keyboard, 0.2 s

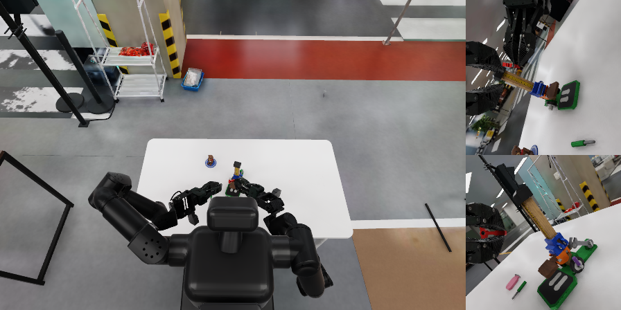R 23 1207 614, -70 31 64, -19 79 -59, 8. L -60 1186 589, 68 36 65, -73 42 54, 21. Camera 1384, 1 84 54, 100 -1 0

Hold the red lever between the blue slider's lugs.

R> w1 x8 L> d6 r7 s10 i4 e2 j1 x1
